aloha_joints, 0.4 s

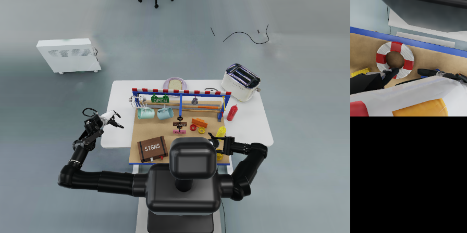R joints 62 -32 7 106 -145 18 24, 256 -54 54, -10 -16 -98, -21 97 -13, 29, tips -44 118 188, -51 175 199, -51 123 149, -71 125 142, -93 128 136. L joints -56 87 -35 -99 43 -29 28, 381 373 270, 4 -73 -68, 85 38 -37, 89, tips -1 111 174, -4 221 178, 17 140 131, 32 150 122, 53 158 115. Camera -172 33 1299, 51 1 -86, 3 -100 0
[-0.986, 1.524, -0.607, -1.725, 0.745, -0.514, 0.486, 0.95, -0.001, 0.111, 0.174, -0.004, 0.221, 0.178, 0.017, 0.140, 0.131, 0.032, 0.150, 0.122, 0.053, 0.158, 0.115, 1.081, -0.556, 0.125, 1.858, -2.531, 0.307, 0.421, 0.30, -0.044, 0.118, 0.188, -0.051, 0.175, 0.199, -0.051, 0.123, 0.149, -0.071, 0.125, 0.142, -0.093, 0.128, 0.136]

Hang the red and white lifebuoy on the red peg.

[-0.986, 1.524, -0.607, -1.725, 0.745, -0.514, 0.486, 1.00, -0.001, 0.111, 0.174, -0.004, 0.221, 0.178, 0.017, 0.140, 0.131, 0.032, 0.150, 0.122, 0.053, 0.158, 0.115, 1.090, -0.556, 0.095, 1.850, -2.532, 0.288, 0.401, 0.28, -0.044, 0.117, 0.188, -0.051, 0.175, 0.199, -0.051, 0.123, 0.149, -0.071, 0.125, 0.142, -0.093, 0.128, 0.136]
